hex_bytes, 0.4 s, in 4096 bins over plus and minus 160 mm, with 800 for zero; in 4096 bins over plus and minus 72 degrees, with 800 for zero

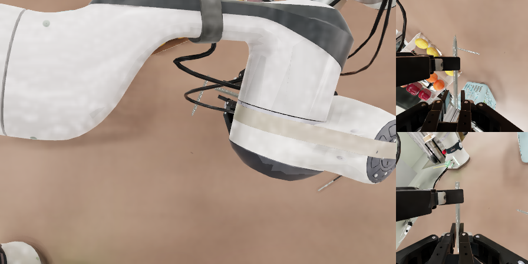R 32 632 348, -55 63 -55, -30 47 83, 8. L -16 594 341, -47 64 60, -40 45 -80, 25. Camera 851, -11 91 40, 99 12 0

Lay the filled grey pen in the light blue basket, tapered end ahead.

80280D802800800800FFE7FD8007FD800800800FF4
